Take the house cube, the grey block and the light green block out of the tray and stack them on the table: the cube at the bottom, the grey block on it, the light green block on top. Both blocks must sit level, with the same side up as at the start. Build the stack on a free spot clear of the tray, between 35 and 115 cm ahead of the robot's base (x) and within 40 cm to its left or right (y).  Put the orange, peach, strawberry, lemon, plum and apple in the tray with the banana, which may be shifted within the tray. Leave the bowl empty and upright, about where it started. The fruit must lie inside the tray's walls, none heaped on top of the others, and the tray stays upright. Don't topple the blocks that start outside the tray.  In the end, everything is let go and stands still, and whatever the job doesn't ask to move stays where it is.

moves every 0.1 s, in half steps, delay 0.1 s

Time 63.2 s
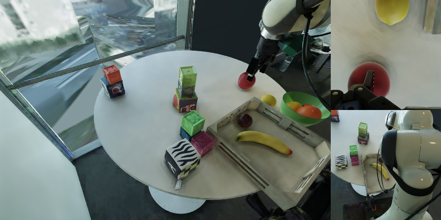C546 R593601392504600501420503440088e610477289

R495516571498494508500
R492518560498494510500
R488518549498494510500
R487518544498496510500
R486516538498496510500
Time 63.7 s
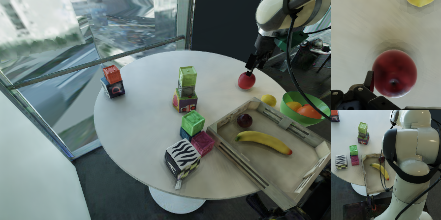C546 R597604403504600500420504440088e609485297

R485514534498496510500
R484512527498494510500
R482510525499494512500
R483510523499494512500
R483510523499496512500
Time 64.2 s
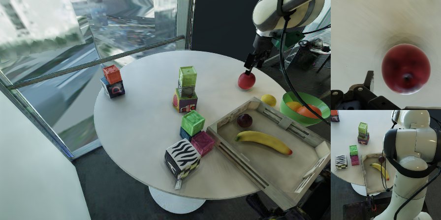C546 R598606408505600500420504441088e609489301

R482508519500496510500
R481506514500494510500
R478504510498494510500
R478502506498494512500
R478502506499496512500
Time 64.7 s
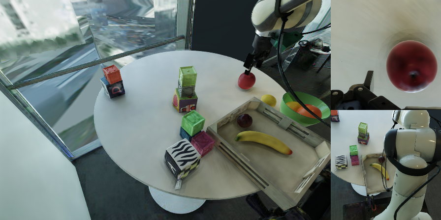C546 R598607410505600500420504441088e609491302

R479502504499496512500
R485502503500496508500
R489502504501496506500
R493502503
hold
